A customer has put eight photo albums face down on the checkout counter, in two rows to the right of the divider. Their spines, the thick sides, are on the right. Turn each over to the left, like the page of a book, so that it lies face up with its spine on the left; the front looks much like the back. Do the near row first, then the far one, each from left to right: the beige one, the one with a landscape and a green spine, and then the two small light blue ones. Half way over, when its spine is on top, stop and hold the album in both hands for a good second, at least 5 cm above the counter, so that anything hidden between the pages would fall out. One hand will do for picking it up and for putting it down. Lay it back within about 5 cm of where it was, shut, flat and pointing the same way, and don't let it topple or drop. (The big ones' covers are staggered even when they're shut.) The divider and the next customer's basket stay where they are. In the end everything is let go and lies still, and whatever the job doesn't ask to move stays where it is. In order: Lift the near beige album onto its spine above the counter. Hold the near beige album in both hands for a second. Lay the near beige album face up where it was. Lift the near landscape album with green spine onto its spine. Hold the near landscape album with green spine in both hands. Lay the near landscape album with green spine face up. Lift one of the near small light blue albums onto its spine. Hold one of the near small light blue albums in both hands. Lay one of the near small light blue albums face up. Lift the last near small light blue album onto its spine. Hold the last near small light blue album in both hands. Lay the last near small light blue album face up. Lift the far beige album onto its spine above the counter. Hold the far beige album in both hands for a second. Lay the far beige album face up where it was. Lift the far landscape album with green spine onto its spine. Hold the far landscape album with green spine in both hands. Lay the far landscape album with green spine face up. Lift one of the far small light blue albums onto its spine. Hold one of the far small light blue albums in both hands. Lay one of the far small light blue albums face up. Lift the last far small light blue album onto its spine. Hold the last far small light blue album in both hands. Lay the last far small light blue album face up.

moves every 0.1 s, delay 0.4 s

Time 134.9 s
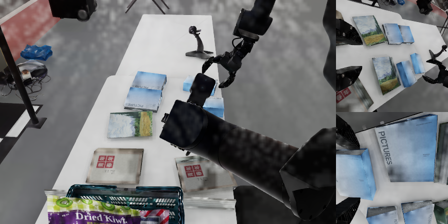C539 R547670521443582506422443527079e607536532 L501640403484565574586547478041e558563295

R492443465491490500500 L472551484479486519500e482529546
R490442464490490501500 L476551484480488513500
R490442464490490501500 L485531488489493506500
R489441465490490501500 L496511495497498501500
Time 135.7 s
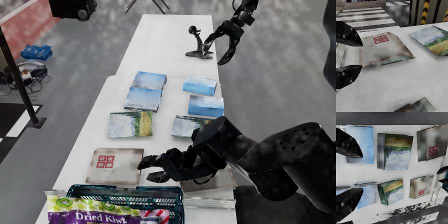C539 R541624491447578466415451519062e597495516 L478674390428562531558578477039e555580314

R485483451491484490500 L498499498
R485491449491484488500 L498499499
R486498449491483487500
R487501449491483487500
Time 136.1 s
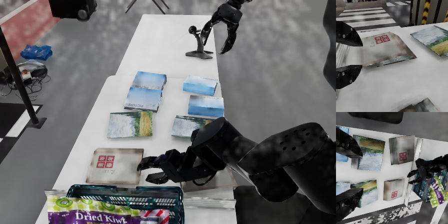C539 R538610475460576448409460511062e598488510 L478674390428562531558578477039e555580314

R487502449492483487500
R487502448492483486500
R487502448491483486500
R488503448491483486500e452542479
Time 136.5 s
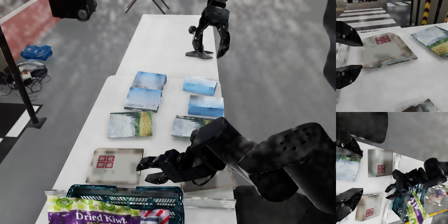C539 R533607455488573433403478494062e585493509 L477674389428562531557579477039e555580314

R492503469495490493500
R495501488498497499500
R498500499
hold
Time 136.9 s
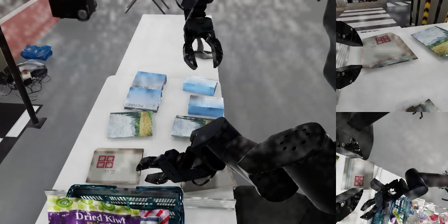C539 R528607432524562425405500469062e566505503 L477674389428562531557578477039e555580314

hold
R498499500
hold
hold
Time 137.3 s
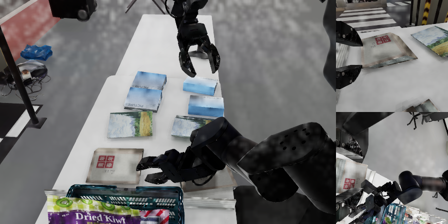C539 R527608429527560425406500467062e561511501 L477674390428562531557578477039e554580314

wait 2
L497510500
L495520501
L495527501
L494527500
L494520500
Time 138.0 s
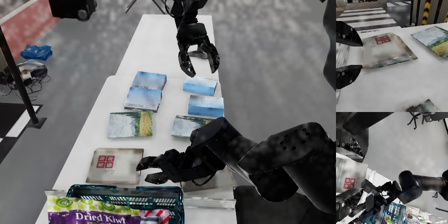C539 R527608429526560425406500467062e561511501 L477674390428562531557579477039e555581315

L495513499
L493506502
L490503504
L488502505
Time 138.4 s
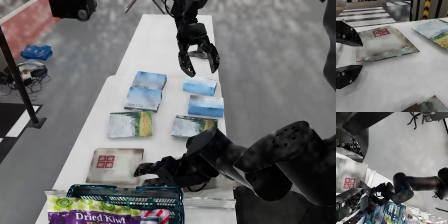C539 R527608429526560425406500467062e561511501 L474683391428562531557578477039e555585320

L488502504
L492499501
L495496500
L497489500500500502500
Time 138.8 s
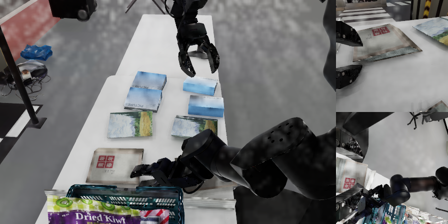C539 R527608429526560425406500467062e561511501 L470685392428562531557579477039e555586325

L498484499501500504500
L499482501503500506500
L500481501503500507500
L501483502503500506500
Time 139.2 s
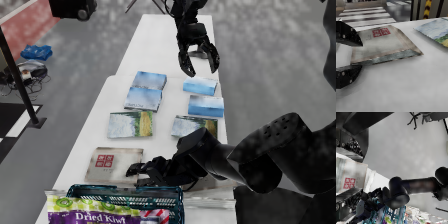C539 R527608429526560425406500467062e561511501 L467684392427561531557579476039e554586326

L502486501503501506500
L502492501502501504500
L502498500
L502500501
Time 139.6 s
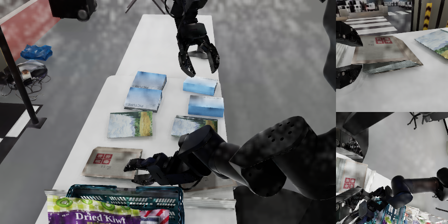C539 R527608429526560425406500467062e561511501 L466676392422554532549584479039e554585323

hold
hold
L505502504493498503489
L508504508485497506489
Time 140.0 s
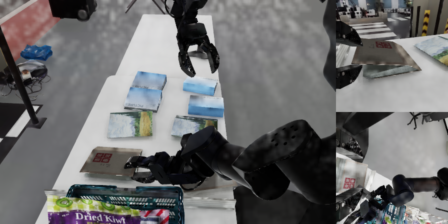C539 R527608429526560425406500467062e561511501 L466674392420550534546586480039e555585322

L510507517485498506492
L505509513487498505500
L495510505492499502500
L488510502
L490506496499500500471
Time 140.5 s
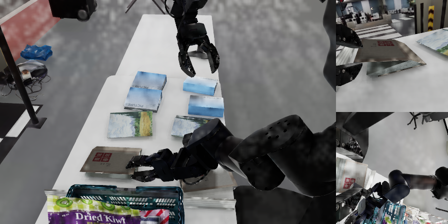C539 R527608429526560425406500467062e561511501 L468675395416549523541586469029e554587328

L498504497500500500471
L503502498500500500480
L504502496500499499489
L505498496500499499489
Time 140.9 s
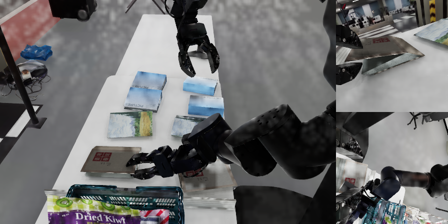C539 R527608429526560425406500467062e561511501 L465678397415548519539584463020e554589336

L504494496500500499489
L505487497509496500490
L507482498519491500490
L510482497524490498492
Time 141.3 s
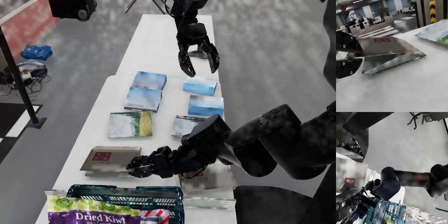C539 R527608429526560425406500467062e561511501 L466677396414548519539585464011e555589335

L511481499526491497494
L510479499528493496500
L510477501530494495500
L509475499531495495500
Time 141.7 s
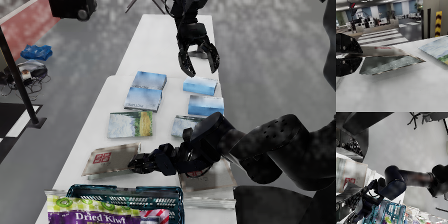C539 R527608429526560425406500467062e561511501 L468669395412543521541590486004e557590327

L507473500531496496500
L509474499530496496498
L511475498530496496498
L518475497530499495498
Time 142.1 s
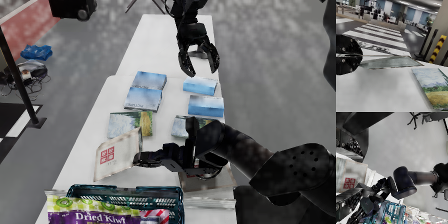C539 R527608429526560425406500467062e561511501 L472661394413539530547584527002e565592315

L524477495529502494498
L537481492526508494498
L548484491523512494499
L556489487519515494498
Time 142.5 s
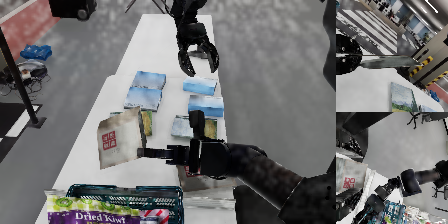C539 R527608429526560425406500467062e561511501 L477651393414530542551561561002e574591303

L561490488517518495498
L562493486516518495498
L560494484516517495498e512491488
L560493485516518495498e508496494
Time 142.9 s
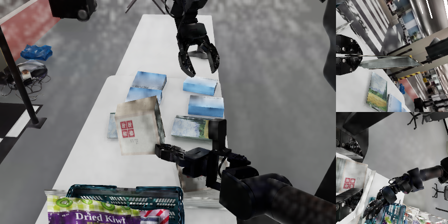C539 R527608429526560425406500467062e561511501 L492645390423521561564536568002e583588293

L560494485516518495499
L559493484516518495499
L561495485516518495498
L535498491509509498499
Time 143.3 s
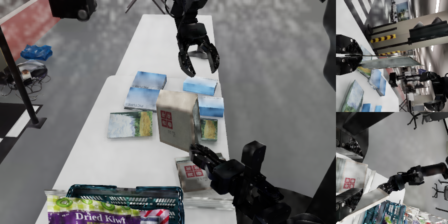C539 R527608429526560425406500467062e561511501 L518641386444507583582516554002e590584286

L511502497
L498498499
L499497500
L499497500
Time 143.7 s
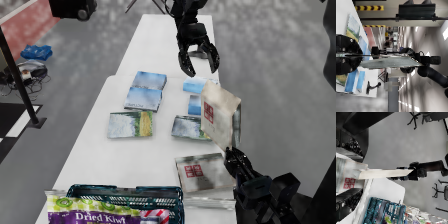C539 R527608429526560425406500467062e561511501 L541637380466491594594501534002e594586287

L499497500
L499498500
hold
hold
hold
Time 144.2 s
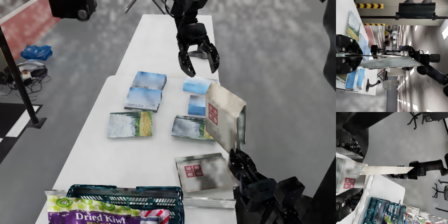C539 R527608429526560425406500467062e560511500 L542638379467490594594500533002e594587287

R504509489
R508518478
R511516479
R511517479
R511520475
R512517479
R511516479
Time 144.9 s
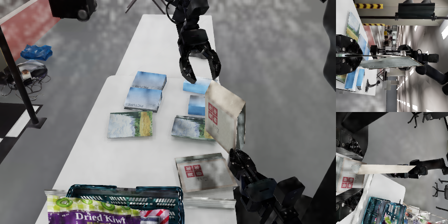C539 R529612423526560425406500467062e558513498 L542638379467490594594500534002e594587287

R510520476
R511516479
R508509489500499499460
R504504495500500500460e499505502
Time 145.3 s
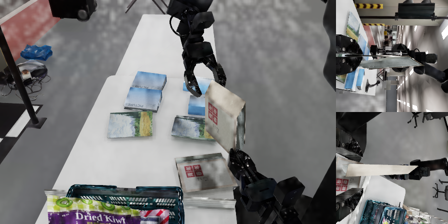C539 R531619415525560424405499468062e554516494 L542638379467490594594500534002e594587287

R503503497500500500460e500504503
R501501496499500500476
R500500497500500500485 L502500501
R500500497500500500485 L502500502
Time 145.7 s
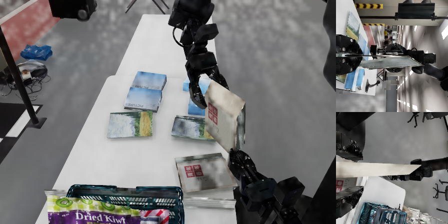C539 R534623409526560425406500467045e551519491 L542637379467490594594500534002e594587287

R500499497500500500485 L503500501500501500514
R500499497 L503500500500501500507
R500499497 L505500491500501500505
R499498497 L508502484
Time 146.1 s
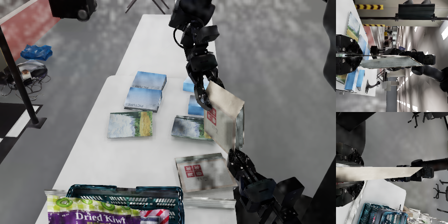C539 R534624409526561425406500467028e551519491 L541638379466490594594500534002e594587287

R498499498 L509501480496500498540
L509501480493499496540
R499500500500500500486 L506487489488499495540
R501500500500500500488 L504476498484500494524
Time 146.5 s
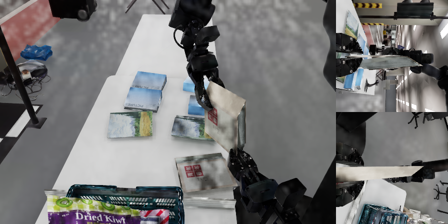C539 R535624408527560425406500466027e551519491 L543636377468488594595501533007e595584285

R501500500500500500488 L502466501483500494513
R501500500500499500488 L503465504483499494506
L503465504483499494500
L503465505483500494500
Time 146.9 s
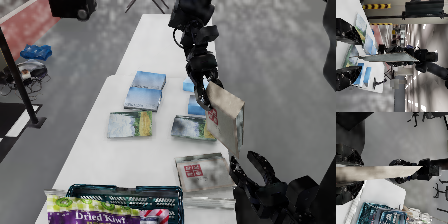C539 R534624408526560425406500467025e551519491 L546632372467507594595500533053e599570277

L498480514488500496500
L494494521495500499500
L494504516
L494506511
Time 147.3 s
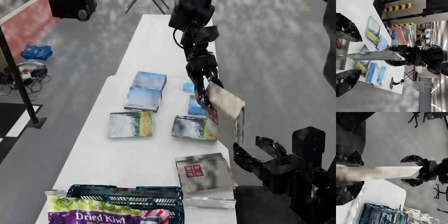C539 R534624409527561425406500467025e551519491 L547620373469534589594499533058e605547269

L494508509
L494508508
L495507505
L495507502
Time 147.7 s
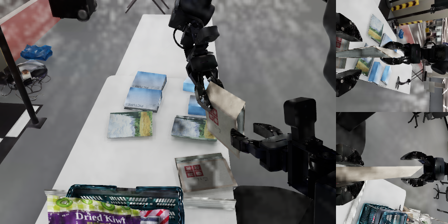C539 R534624408527560425406500467025e551519491 L546618380470537588595500532058e605544269

L495507502
L495507501
L495506500498499499460
L495507499498499499460
